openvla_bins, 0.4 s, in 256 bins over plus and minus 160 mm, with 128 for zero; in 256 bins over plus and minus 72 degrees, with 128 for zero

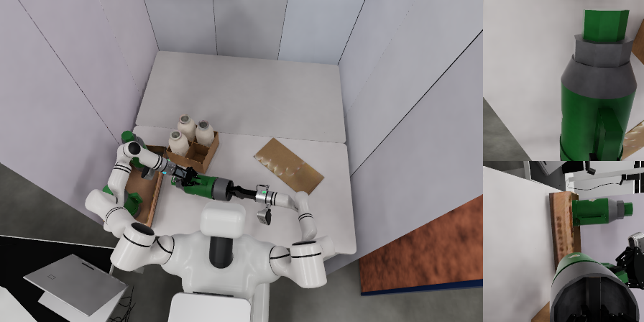R -58 132 1269, -93 -13 35, -23 -53 -81, 13. L -194 89 1247, 66 40 63, 24 -92 32, 16. Camera 1354, 2 -46 -89

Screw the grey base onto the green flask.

127 129 130 92 120 143 0 128 128 128 128 128 128 0
